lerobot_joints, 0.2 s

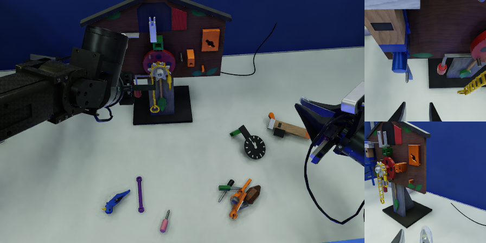R joints -11 95 21 85 -49 8, 370 -240 188, 77 63 8, 63 -77 0, 14. L joints -30 100 81 -20 -22 -16, 462 112 180, 77 -4 -64, -6 -100 -1, 21. Camera -43 22 618, 68 -6 -73, -9 -100 0
{"right_j1.pos": -10.8, "right_j2.pos": 95.4, "right_j3.pos": 21.5, "right_j4.pos": 84.8, "right_j5.pos": -49.4, "right_j6.pos": 7.6, "right_grip.pos": 16, "left_j1.pos": -30.0, "left_j2.pos": 100.3, "left_j3.pos": 80.6, "left_j4.pos": -19.6, "left_j5.pos": -21.7, "left_j6.pos": -15.6, "left_grip.pos": 23}

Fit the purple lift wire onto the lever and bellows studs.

{"right_j1.pos": -10.8, "right_j2.pos": 95.4, "right_j3.pos": 21.5, "right_j4.pos": 84.8, "right_j5.pos": -49.4, "right_j6.pos": 7.6, "right_grip.pos": 15, "left_j1.pos": -31.2, "left_j2.pos": 106.5, "left_j3.pos": 88.6, "left_j4.pos": -38.9, "left_j5.pos": -14.2, "left_j6.pos": -21.3, "left_grip.pos": 22}
